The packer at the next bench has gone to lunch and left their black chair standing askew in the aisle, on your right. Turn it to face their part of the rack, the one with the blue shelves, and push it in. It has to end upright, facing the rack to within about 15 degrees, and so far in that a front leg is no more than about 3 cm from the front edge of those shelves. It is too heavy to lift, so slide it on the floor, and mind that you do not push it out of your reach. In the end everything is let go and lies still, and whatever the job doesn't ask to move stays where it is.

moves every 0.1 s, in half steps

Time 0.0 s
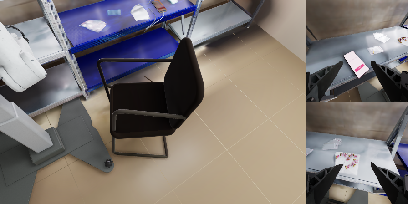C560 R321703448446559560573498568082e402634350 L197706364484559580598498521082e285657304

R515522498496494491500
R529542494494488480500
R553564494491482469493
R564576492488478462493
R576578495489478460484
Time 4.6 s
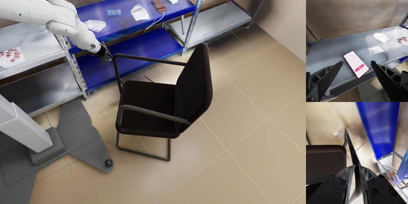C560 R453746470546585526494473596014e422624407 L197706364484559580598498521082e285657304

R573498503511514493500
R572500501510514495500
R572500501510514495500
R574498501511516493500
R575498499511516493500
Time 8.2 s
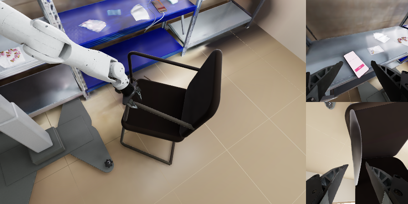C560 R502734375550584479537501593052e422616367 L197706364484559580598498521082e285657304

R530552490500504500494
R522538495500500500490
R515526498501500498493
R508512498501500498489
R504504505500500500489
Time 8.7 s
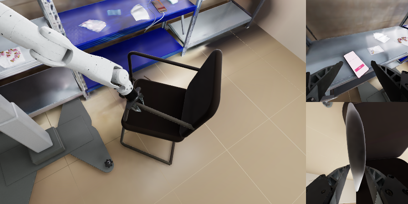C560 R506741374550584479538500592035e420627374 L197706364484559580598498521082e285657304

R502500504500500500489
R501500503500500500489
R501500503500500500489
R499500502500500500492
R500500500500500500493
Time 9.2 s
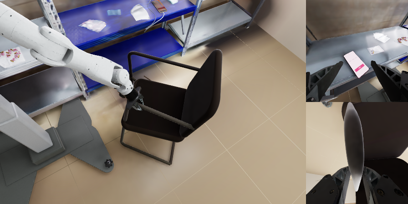C560 R506741374550584479538500592024e420627374 L197706364484559580598498521082e285657304

R500500500500500500494
R500500500500500500494
R500500500500500500504
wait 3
R486500508501502503500
R472502516502504504500
R459506524503506507500
R451506531505508508500
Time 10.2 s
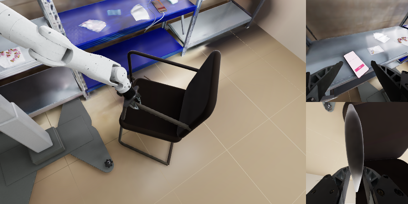C560 R501741376548585477542501591024e420625372 L197706364484559580598498521082e285657304

R442508542508510510500
R432510550510510511500
R451504543509504508500
R449502546508504510500
R443502552510510511500
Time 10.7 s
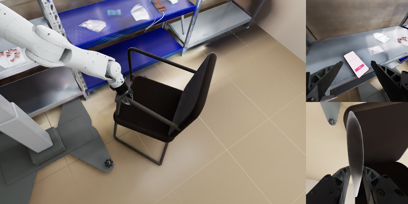C560 R488741383540589477550500587024e420622368 L197706364484559580598498521082e285657304

R452504548509508508500
R454506552509508508500
R446504558511510509500
R450504559511506509500
R451506561511506509500
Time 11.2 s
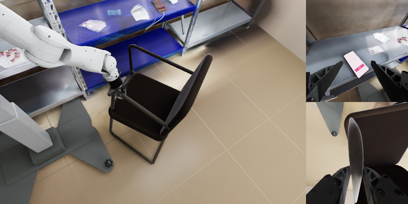C560 R478742391533592478558499582024e420621367 L197706364484559580598498521082e285657304

R447502568513510510500
R451500566513508510500
R451500569513508510500
R451500569514510508500
R460498558510506506500
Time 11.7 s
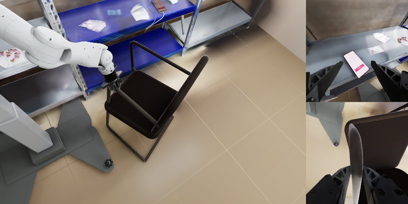C560 R467741403525595482566497575024e420623367 L197706364484559580598498521082e285657304

R459502564512508507500
R455500571512510507500
R449498584515510509500
R446496589517508510500
R453500581514508508500
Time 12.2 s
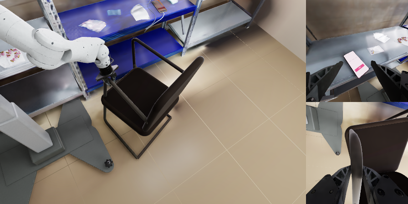C560 R457742415518597486573496568024e419626369 L197706364484559580598498521082e285657304

R460500574512508507500
R463500573515508507500
R459502576515508507500
R459502576515508507500
R460496574515506507500
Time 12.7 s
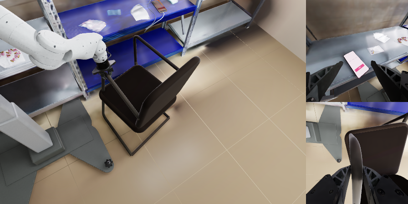C560 R451742426514599491579494560025e418630372 L197706364484559580598498521082e285657304

R457492579515508507500e492520516
R450494589518508509504
R455492582516506508500
R464488571513506506500
R466490575513506506500e495518520
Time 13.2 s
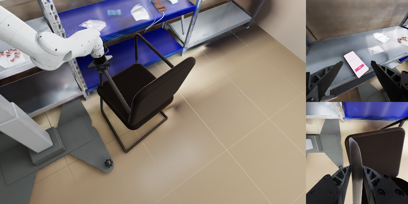C560 R443742438509600497585493553025e416634375 L197706364484559580598498521082e285657304

R460494586517508506500
R463498580516506505500
R466500568513508506500
R467496566513508506500
R467492566513506506500
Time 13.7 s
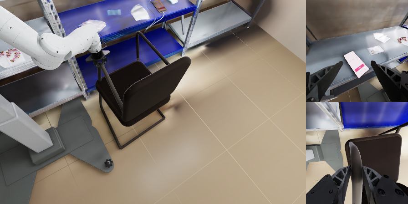C560 R438742449507600504588492547025e414639379 L197706364484559580598498521082e285657304

R458494589517512506500e482530529
R456490588517508506500
R464486563513504506500
R474492554510504503500
R476496551510504503500
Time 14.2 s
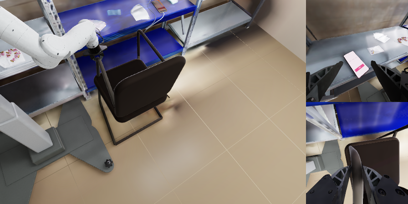C560 R431742462505599512592491539026e410644383 L197706364484559580598498521082e285657304

R476496551511502502504
R480492541510502503500
R480488537508502502500
R479486539508504502500
R478484543510502503500
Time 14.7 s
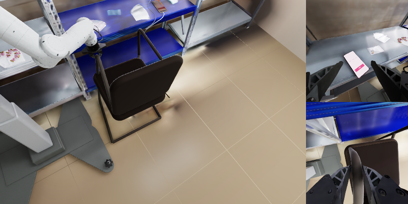C560 R429742467506599515593490535027e408646386 L197706364484559580598498521082e285657304

R476486547511500505500
R478488543510500503500
R481490540508502502500
R486492531508500502500
R490494520505498503500
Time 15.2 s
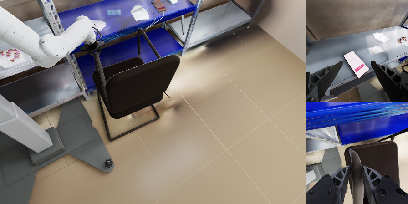C560 R427741472505598518594490533026e407648387 L197706364484559580598498521082e285657304

R497494510
R498490503
R500490500
R501492503
R503496507e493506496
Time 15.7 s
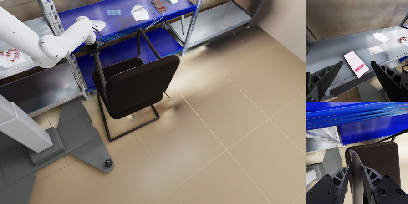C560 R426741471503598518594491534026e407648387 L197706364484559580598498521082e285657304

R505498508e493506496
R504500509
R500500500500500500500
hold
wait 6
R495500501500502500500
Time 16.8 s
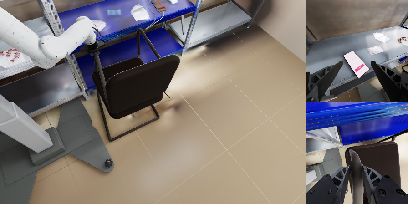C560 R426741471503598518594491534026e406648387 L197706364484559580598498521082e285657304

R487500502500504500500
R477502503
R467502504
R461504507
R455500508501498505504
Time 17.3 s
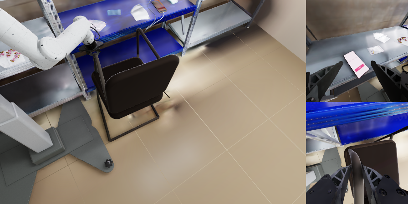C560 R425741471506598518594488532027e405650386 L197706364484559580598498521082e285657304

R450500509501496505500
R442498511502496508500e485512498
R445498513502496508500
R462496509502498508500
R481496507501498505500
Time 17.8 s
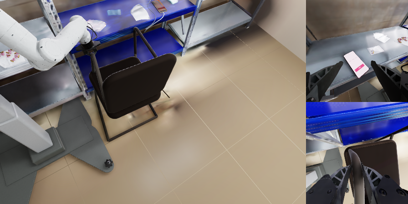C560 R420741471506598518594488532027e403651385 L197706364484559580598498521082e285657304

R489498507503498507500
R492500505501498505500
R497498505
R497498505
R497494505
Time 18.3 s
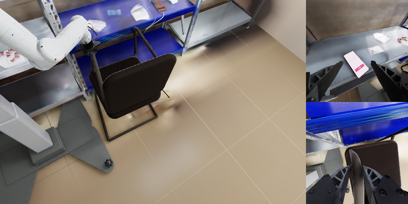C560 R420741471504598518594490533027e404650386 L197706364484559580598498521082e285657304

R497492505
R497494505e493506500
R500500500
R500500500500500500500
hold
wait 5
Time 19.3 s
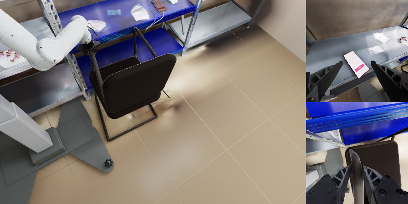C560 R420741471503598517594491534027e403651385 L197706364484559580598498521082e285657304

R500500500500500500523
R500500500500500500523
R500500500500500500514
hold
hold
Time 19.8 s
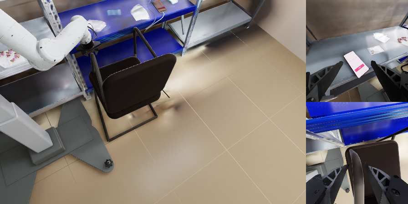C560 R420741471503598517594491534049e403650384 L197706364484559580598498521082e285657304

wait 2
R500462493
R499424486
R504408482511500502500
R506408478517500503500
R513416463516500505500
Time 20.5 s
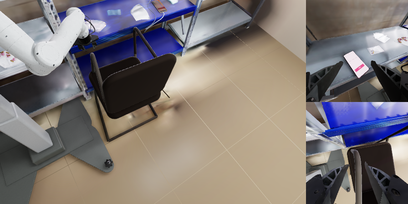C560 R420722466501597524594491533049e406645374 L197706364484559580598498521082e285657304

R516414463517500506500
R513450475510500503500
R507486492
hold
hold
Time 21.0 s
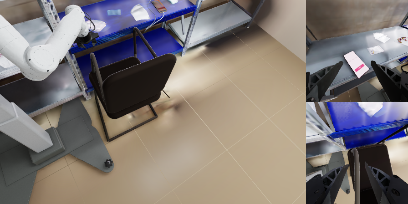C560 R422713462499595530594491533049e406642366 L197706364484559580598498521082e285657304

hold
hold
hold
hold
hold
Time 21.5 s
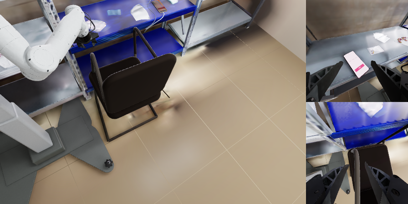C560 R422713462498595530594491533049e406642366 L197706364484559580598498521082e285657304

hold
hold
hold
hold
hold
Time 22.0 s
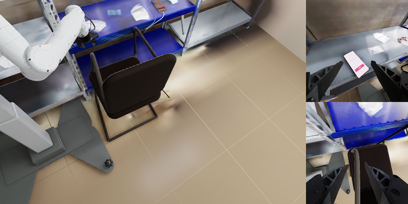C560 R422713462498595530594491533049e406642366 L197706364484559580598498521082e285657304

done
